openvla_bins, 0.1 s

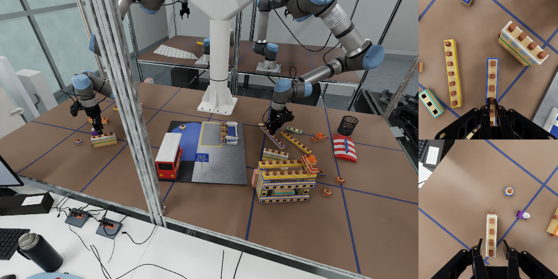R -628 -53 1247, 1 78 63, -32 -59 74, 53. L 379 -41 1287, 0 78 63, -94 22 -26, 13. Camera 842, 0 -78 -62

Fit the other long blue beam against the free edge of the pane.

128 128 128 128 128 128 157 109 123 134 128 137 135 0
